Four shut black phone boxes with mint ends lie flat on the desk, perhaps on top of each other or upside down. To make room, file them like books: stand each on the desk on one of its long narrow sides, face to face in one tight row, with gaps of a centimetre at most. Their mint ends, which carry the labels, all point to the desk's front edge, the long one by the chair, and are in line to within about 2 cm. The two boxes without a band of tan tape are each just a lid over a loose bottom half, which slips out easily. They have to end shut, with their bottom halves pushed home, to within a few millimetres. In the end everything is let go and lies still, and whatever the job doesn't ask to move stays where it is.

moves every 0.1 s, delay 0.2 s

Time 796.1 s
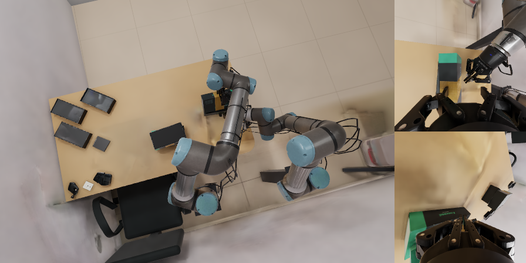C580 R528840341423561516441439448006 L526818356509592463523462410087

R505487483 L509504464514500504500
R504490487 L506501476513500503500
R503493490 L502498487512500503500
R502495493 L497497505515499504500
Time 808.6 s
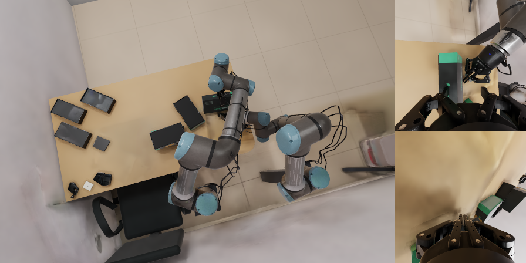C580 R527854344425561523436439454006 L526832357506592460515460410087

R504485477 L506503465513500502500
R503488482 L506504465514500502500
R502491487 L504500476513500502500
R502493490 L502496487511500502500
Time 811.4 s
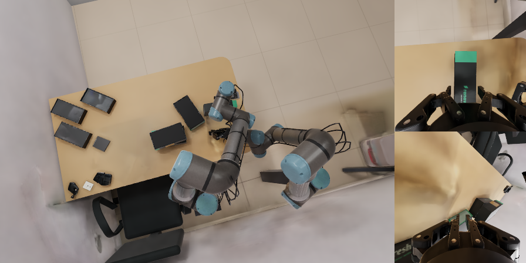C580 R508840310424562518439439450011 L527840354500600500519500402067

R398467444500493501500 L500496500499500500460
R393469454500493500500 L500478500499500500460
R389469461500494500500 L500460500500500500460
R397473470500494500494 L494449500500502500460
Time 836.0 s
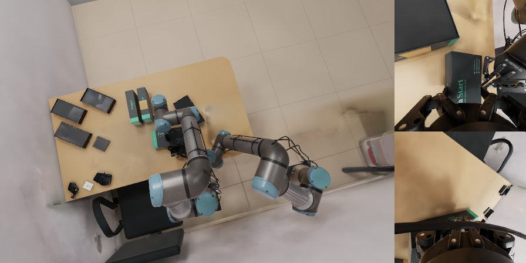C580 R449849291424561521437439452006 L448846309508590457516457411087

R498506517 L499471502
R498511517 L499474501
R499513513 L500477495
R499514508 L502480489
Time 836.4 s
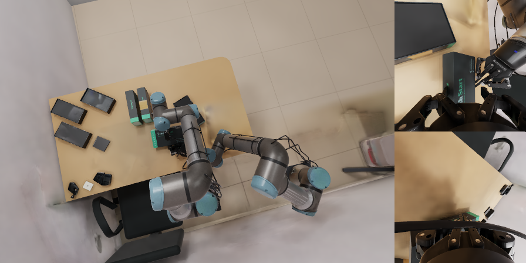C580 R448850293424562521437439452006 L448839309508590457516456411087

R500514503 L503482483
R501514500 L504484479
R503511492 L504488479501500500500
R504508486 L504491480
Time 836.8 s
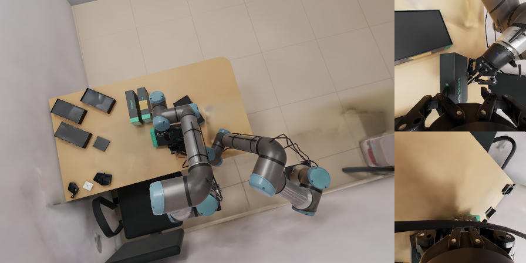C580 R448853295424561521437439452006 L448834307507590457516457411087

R506506477 L503494481502500500500
R507503469 L503496483503500500500
R508495463 L503497480506500501500
R508487462 L504498477508500501500
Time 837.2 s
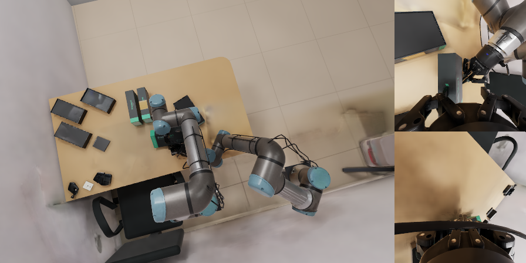C580 R449855291424561522437439452006 L449832302507591458516458411087

R507482466 L505500472510500502500
R506481470 L506501468511500502500
R505484476 L507503467513500503500
R504487482 L507504467514499503500
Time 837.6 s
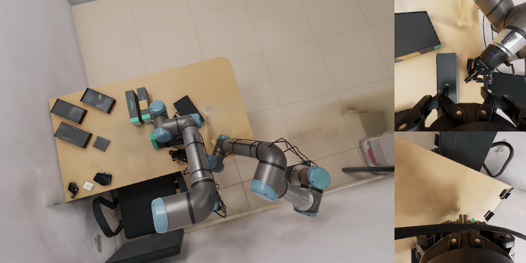C580 R451852283424561522437439452006 L450831297506593465516464408087

R503490486 L505500478513499503500
R502492489 L502496489512499502500
R501494492 L499494507515500503500
R501496494 L496495521519500503500
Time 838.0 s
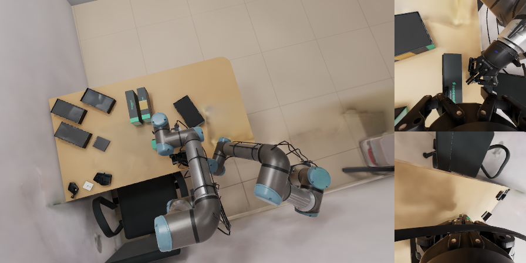C580 R451849279424561522437439452006 L451832290504597475517475405087

R501497496 L494500529521500504500
R501498497 L493504532522500504500
R501499498 L495505525517500503500
R500499498 L496504517511500502500
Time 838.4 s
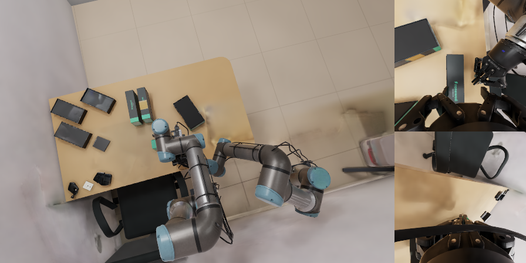C580 R451848278424561522437439452006 L451831295502599490518490402087

L498502509506500501500
L499501505503500501500
L499500502
hold
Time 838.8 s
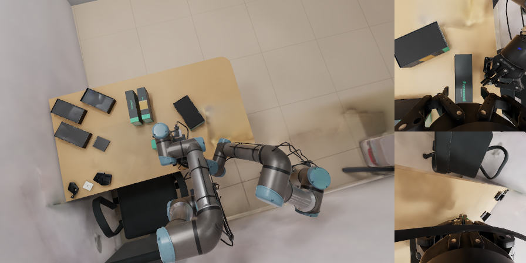C580 R452848277424561522437439452006 L450832299500600499518499402087

hold
hold
hold
L500504499500499500488
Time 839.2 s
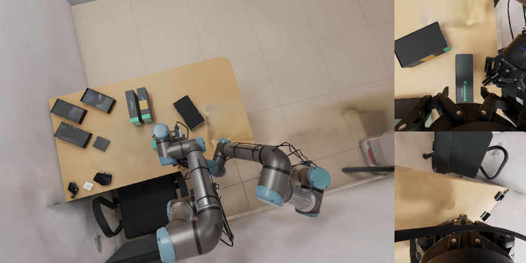C580 R452848277424561522437439452006 L450832299500600500518500402087

L500507498500498500488
L500518498500497499488
L500528498
L500530499500498499494
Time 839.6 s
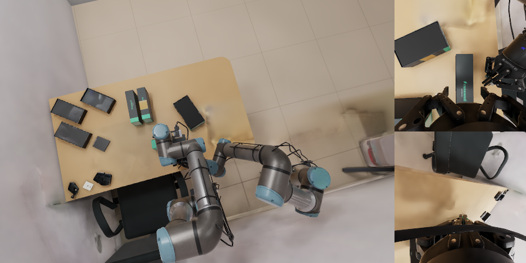C580 R452848277424561522437439452006 L450833299500600500518500402082

L501528499
L501520499500499500460
L501512499500500500460
L500506499500500500460
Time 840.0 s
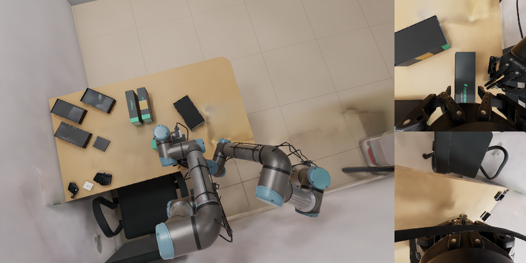C580 R451848277424561522437439452006 L450839299500600500520500402075

L500503500
L500499500499500500460
L500496500499500500460
L500482500499500500460
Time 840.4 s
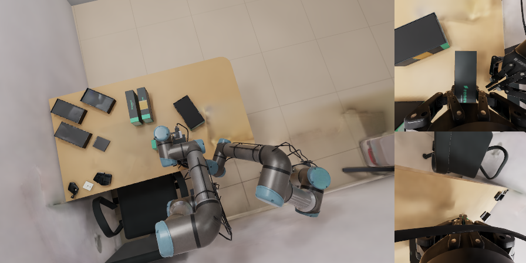C580 R451848277424561522437439452006 L450841299500600501520501402049

L500468500500500500460
L499466504500497500460
L498470507500495500490
R501496500 L493479519500484500490
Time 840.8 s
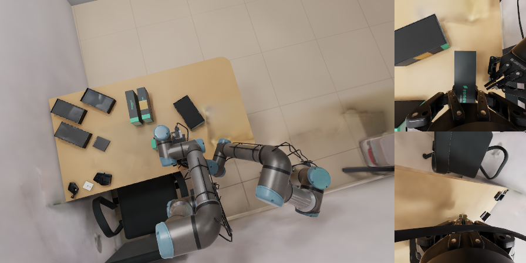C580 R451848277424561522437439452006 L450837298500600500520500402049

R501491500 L488487530500474500490
R501470500 L482492545500461500490
R501449500 L478496556500451500490
R502430509499505499494 L475498564500444500490
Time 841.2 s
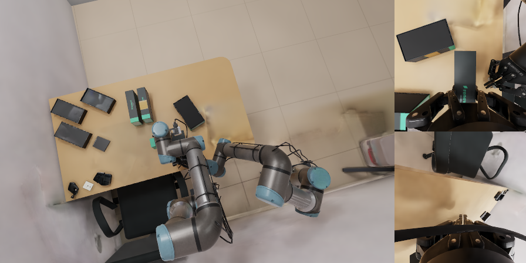C580 R452847277424561522437439452006 L448832303500600500534500406049

R503416518499510497514 L473499569500440500490
R506423542497523495500 L472500572500438500490
R509433564496535494500 L471500573500437500490
R512454586496547494505 L471500573500437500490
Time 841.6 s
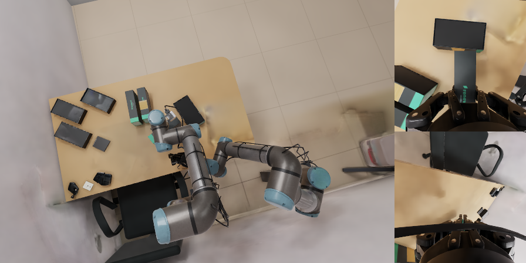C580 R452831280426563525434439456002 L443831319500600500573500432049

R515470601497556495495 L470500573500436500490
R517482611500561497486 L470500573500438500490
R518490616502564499486 L470500573500440500490
R518500611505562501500 L472500571500450500490
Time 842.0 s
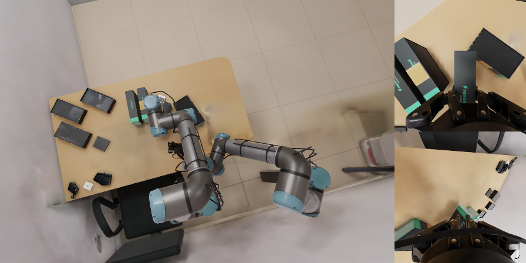C580 R455820301445567549419442488011 L436831337500600500598500478049

R517506605507558503500 L473500569500460500490
R514523583508546503500 L477501557500473500490
R511539563507535503500 L481501547500483500490
R507549540505522502494 L487510531500491500490
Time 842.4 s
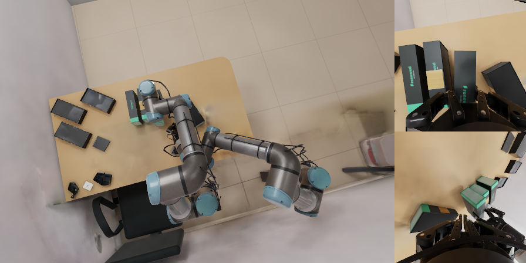C580 R459821327476565572423442527007 L430831354500600500598500518049

R505554523503513501514 L491518519500495500490
R503544512502507501500 L495522510
R501532506501503500500 L497523506
R501519502501501500505 L498517503
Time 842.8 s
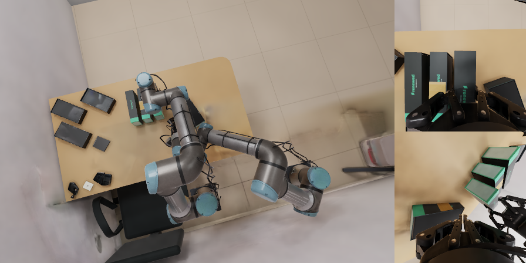C580 R461832337488562578430439538002 L427834361500600500597500525049

R500510501500500500495 L499512501
R500505500500500500486 L499507500
R500503500500500500486 L499504500
R500502500 L499502499
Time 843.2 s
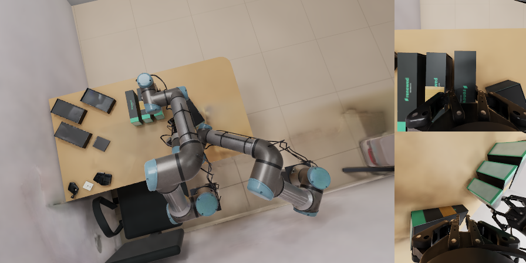C580 R461836337489561578431439538011 L427838362500600500597500526049

hold
hold
hold
hold
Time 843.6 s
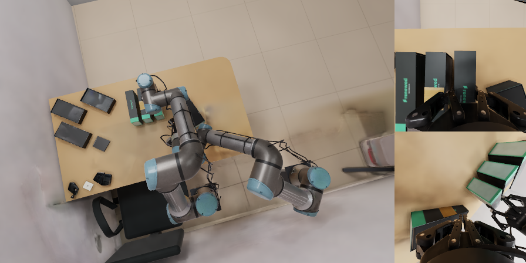C580 R461837337489561578431439538007 L427839361500600500597500526049

hold
L501501500
R500500501 L501503500
L501505501
L500506501
L500506501500501500514
L500506501500501500508
L500504501500501500508
L501503501500500500508
L501499500500500500508
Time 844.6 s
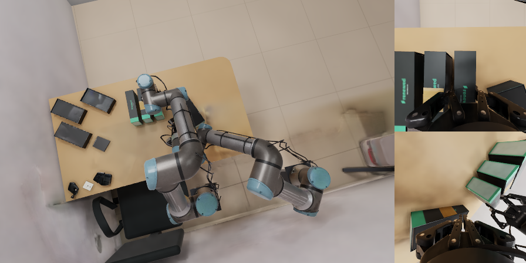C580 R461837338489561578431439538007 L427840361500600500597500526049

L501495500
L501482500
L500468500
L501464501500500500530
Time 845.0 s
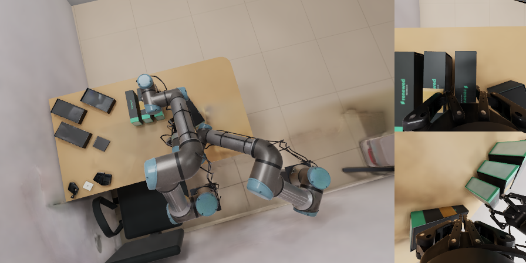C580 R461837338489561578431439538007 L427840361500600499597500526057

L503465501500500501530
L515477499499497503530
L528487497497495505530
L551497492494491510522
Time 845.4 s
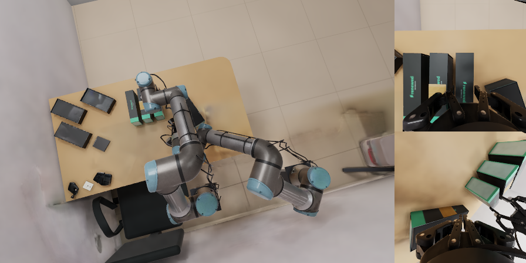C580 R461837338489561578431439538007 L427833361500600499597500526065

L571504487492488514508
L588509484490485518500
L600511482489483521500
L606512480490483523500
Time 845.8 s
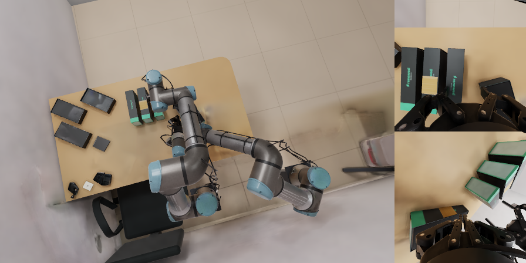C580 R461837338489561578431439538007 L440832359492599493594510533087

L608513480490482524500
L599511481492484522500
L590510483493486521500
L567507487495490516500
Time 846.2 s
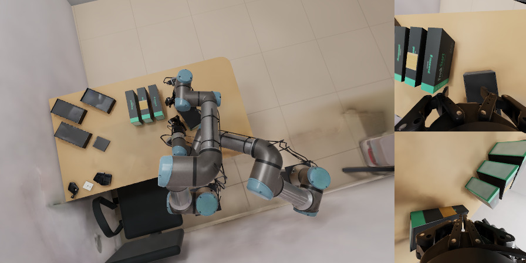C580 R461837338489561578431439538007 L465836354475595482584530544087

L548505491497493512500
L529504494498496507500
L516502497499498504500
L508501498
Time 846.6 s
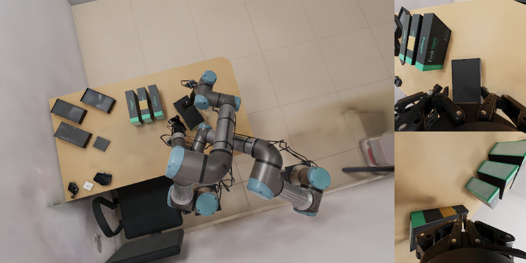C580 R461837338489561578431439538007 L481837351465591476576542550087

L504500499
hold
hold
hold
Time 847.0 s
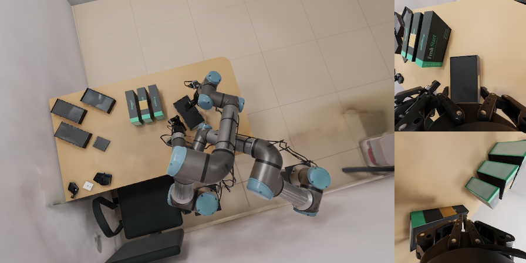C580 R461837338489561578431439538007 L483837350464590476575544550087

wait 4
R500503499 L500504500
R500506499 L499507500
R500519499 L499521500
R500531499 L499534500
R501537499 L499540499
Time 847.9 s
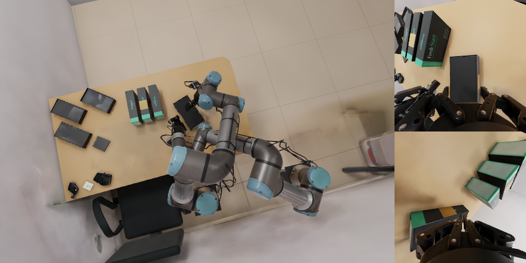C580 R461838338489561578431439538007 L483838350464590476575544550087

R501539499 L499543499
R505530502 L495533496
R509521505 L491523493
R510513507 L489513492
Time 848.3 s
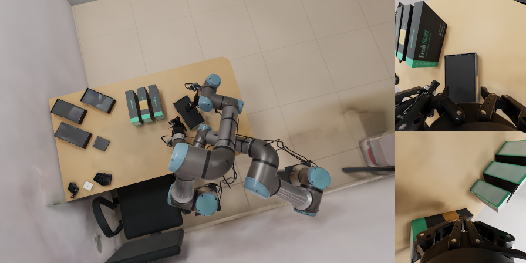C580 R462846338489561578431439538007 L483848350463590476575544550087

R511507508 L489507492
R508504506 L491504494
R506501504 L494501497
R503499503 L496499499
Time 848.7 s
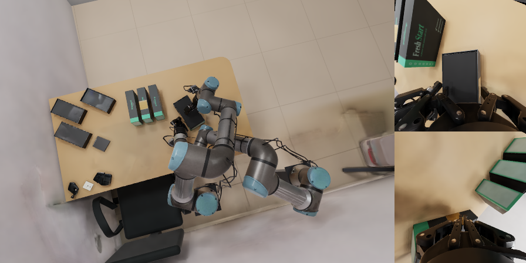C580 R464850339489561578430439538007 L481851348463590475574544550087

R501498502 L498499500
R501498502
R501498502
R501498502
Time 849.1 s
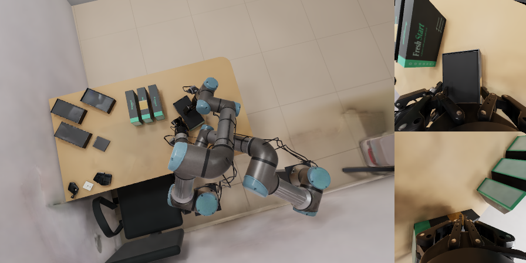C580 R465850339489561578430439538006 L480851348464590476575544550087

R501498501
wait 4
R500500501 L498498498
R500500500 L497495497
R498500499 L496488496
R497499498 L495482496
R497499499 L494476495
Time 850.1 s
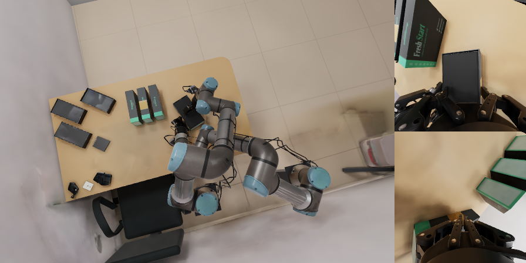C580 R465849339489561578431439538006 L480850348464590476575543550088

R499500500 L494470495
R501503501 L493468496
R503505502 L493467495
R503509503 L492470494
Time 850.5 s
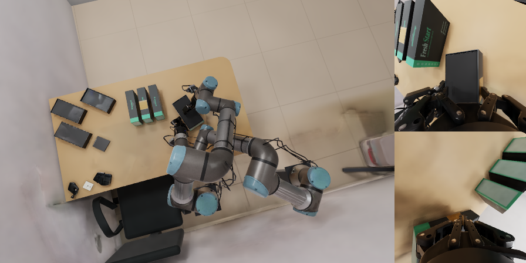C580 R464849339488561578431439538006 L479844347464590476575543550088

R504513503 L491473493
R502516502 L487477490
R500517501 L484479488
R498516500 L482482486
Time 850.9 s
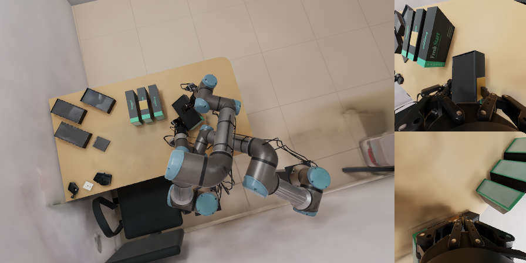C580 R464850339488562578431439538006 L477837346464590476575543550088

R496514499 L481484485
R490509494 L482488485500499500500
R485506490 L483491486500499499500
R479502485 L485494488501499498500
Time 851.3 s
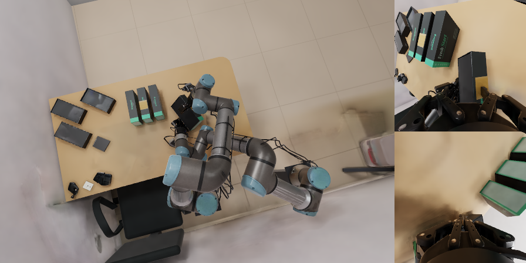C580 R464854338489562578430439538006 L473832344464590476575543551088

R473501481 L486495489501500497500
R470495478 L484497488503500495500
R468489476 L482497487504500493500
R471486478 L477499483506500492500
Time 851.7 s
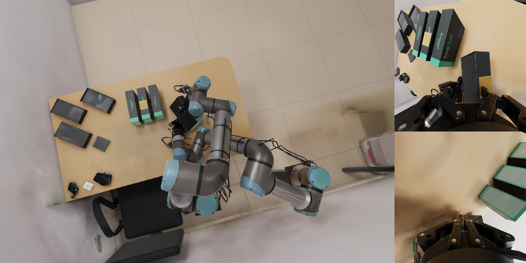C580 R459854336489561578431439538006 L469831341465591477575542551087

R475484480 L474501480506500491500
R480487484 L472503479507500489500
R485490487 L472505479508500488500
R488493490 L482503485507500489500
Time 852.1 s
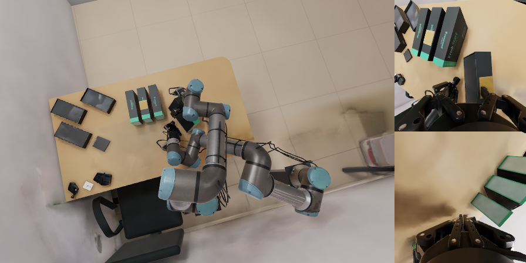C580 R452850331489561578431439538006 L463830337472594481578534553087

R500500500 L500500500500500500500
R500500500 L500500500
R501501501 L503499503
L504499503498500503500
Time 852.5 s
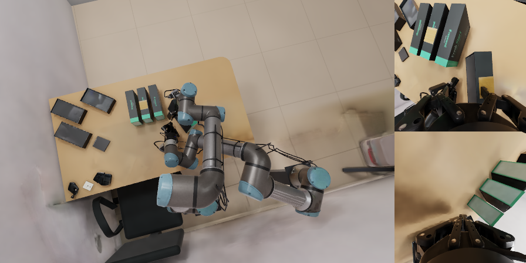C580 R450849330489561578431439538006 L461830335475595483579530554087

L503500503
L502500502
L502500502
L502500502
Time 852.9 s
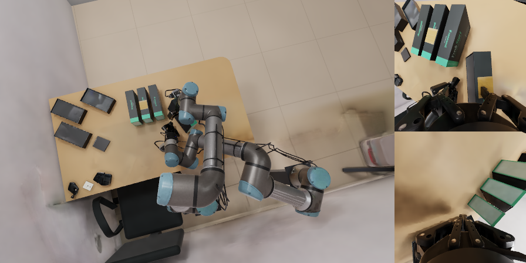C580 R451849331489561578431439538006 L462830336473595482578533553087

hold
hold
hold
hold
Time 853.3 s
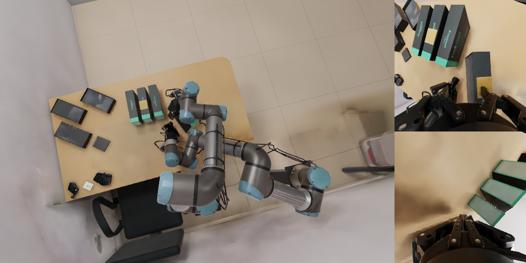C580 R451849330489561578431439538006 L462830336473594481578533553087

hold
R499500499 L499500498
R499500498 L498500498
R497499496 L494500495
R495498495 L490500491
R495498495 L486500489
R495499496 L484500487
R497501497 L484500487
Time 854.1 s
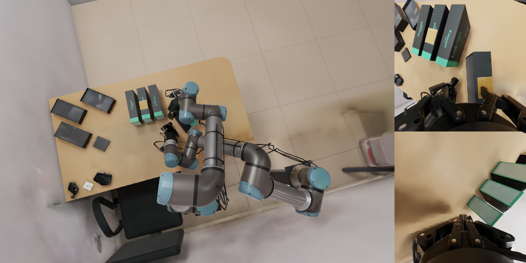C580 R449848329489561578431439538006 L461830335473594482578533553087

R499502498 L485500488
R500502499 L489497490
R500503500 L492495493
R501503500 L498494498503500497500
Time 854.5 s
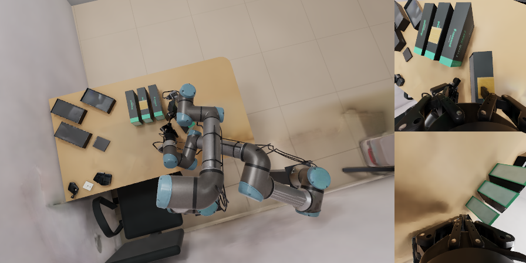C580 R448847329489561578431439538006 L457830333473594481578533553087

R501503500 L502494501505499494500
R501502500 L509496507509498488500
L515497511513497482500
L518501514516496479500
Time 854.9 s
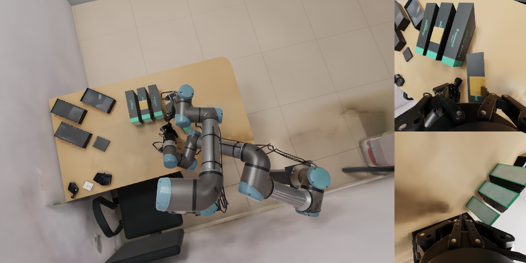C580 R449848329489561578431439538006 L457829332476596484579529554087

L519504515517496477500
L515507512514497482500
L511509509510498487500
L507507505506499492500
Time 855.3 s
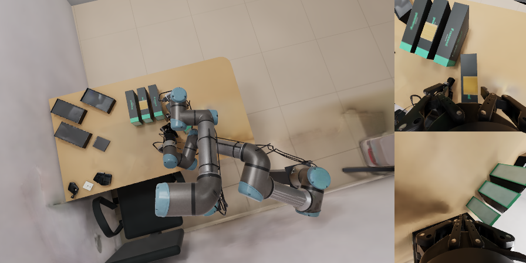C580 R449848329489561578431439538006 L462830336494600495580508559087

L504505502503500496500
L502504501
L501503500
L500502499
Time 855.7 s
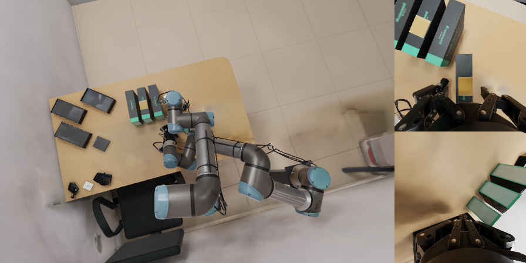C580 R449848329489561578430439538006 L463831337500600500580500560087

hold
hold
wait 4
R499500496 L500503501500499500488
R499500493 L499506502500499500488
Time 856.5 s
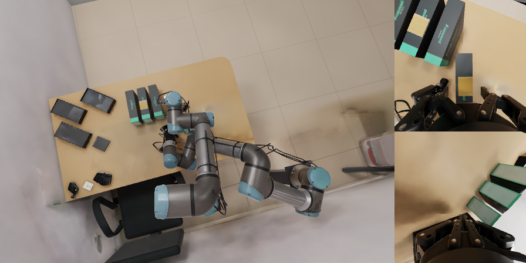C580 R449848329489561578431439538006 L463831337500600500580500560087

R499500480 L499517502500499500488
R499500469 L500528502
R500499468 L500530501500499500493
R501500469 L500530501
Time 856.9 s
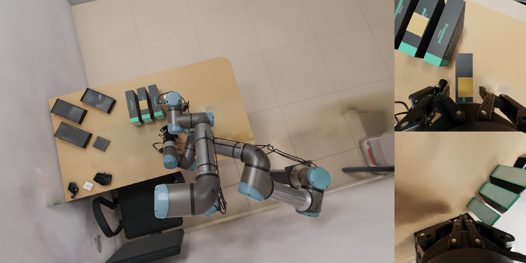C580 R448848326489561578431439538006 L463834337500600500580500560075

R501500478 L500522500500500500460
R501500486 L500514500500500500460
R501500492 L500507500500500500460
R501500496 L500503500
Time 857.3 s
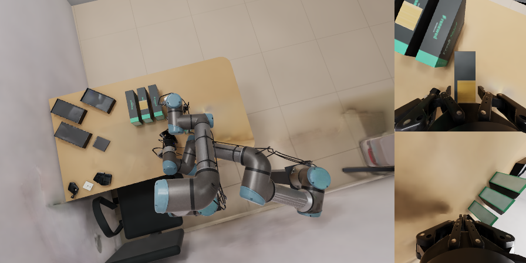C580 R448848319489561578431439538006 L463840337500600500580500561075

R501500498 L500501500500500500460
L500500500500500500460
L500495500500500500460
L500490500500500500460
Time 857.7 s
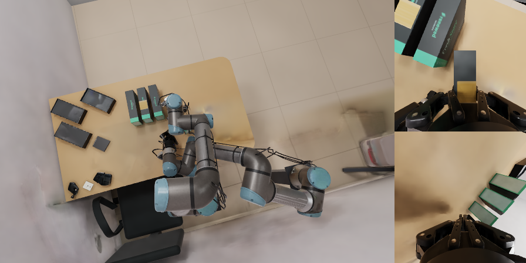C580 R448848318489561578431439538006 L463841337500600500580500561049

L500485503500501500460
L500480507500503500490
L499482520501508500490
L498486532501513500490
